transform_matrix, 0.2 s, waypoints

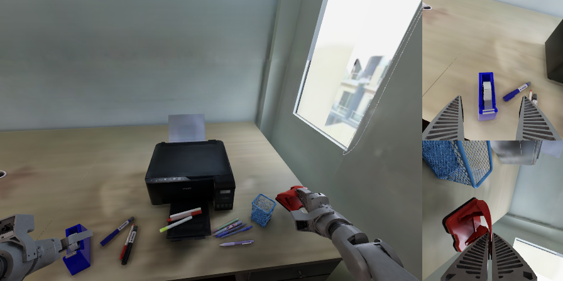R 538 -336 139, 92 -7 -38, 38 22 90, 4. L 340 472 132, 62 18 -76, 41 -90 12, 119. Base. Camera 47 28 675, 86 -1 -51, -1 -100 0
right matrix: -0.020 0.384 0.923 0.538 0.974 0.217 -0.069 -0.336 -0.227 0.897 -0.379 0.139; gripper: 0.004
left matrix: 0.668 0.414 0.618 0.340 0.389 -0.903 0.185 0.472 0.635 0.117 -0.764 0.132; gripper: 0.119
base: 0.000 0.000 0.000

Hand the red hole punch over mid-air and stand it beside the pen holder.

right matrix: -0.002 0.382 0.924 0.537 0.974 0.208 -0.084 -0.341 -0.225 0.900 -0.373 0.105; gripper: 0.000
left matrix: 0.668 0.414 0.618 0.336 0.389 -0.903 0.185 0.483 0.635 0.117 -0.764 0.123; gripper: 0.120
base: 0.000 0.000 -0.001
